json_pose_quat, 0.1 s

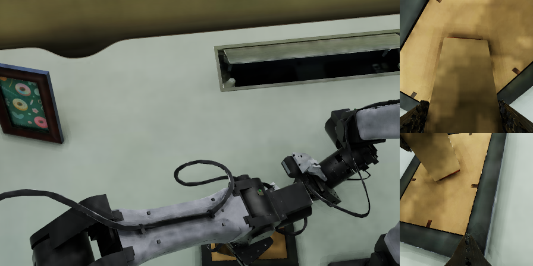R 167 -162 26, -32 78 -54, 94 16 -31, 0. L 97 -39 53, 2 1 -100, -85 -53 -2, 56. Camera -44 51 855, 43 -5 -90, -12 -99 0
{"right": {"position": [0.167, -0.162, 0.026], "rotation": [0.439, -0.620, -0.622, -0.187], "gripper": 0.000}, "left": {"position": [0.097, -0.039, 0.053], "rotation": [0.009, -0.876, 0.483, -0.008], "gripper": 0.056}}

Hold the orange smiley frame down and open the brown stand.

{"right": {"position": [0.169, -0.166, 0.020], "rotation": [0.422, -0.620, -0.637, -0.179]}, "left": {"position": [0.098, -0.042, 0.057], "rotation": [0.024, -0.875, 0.483, 0.019], "gripper": 0.049}}
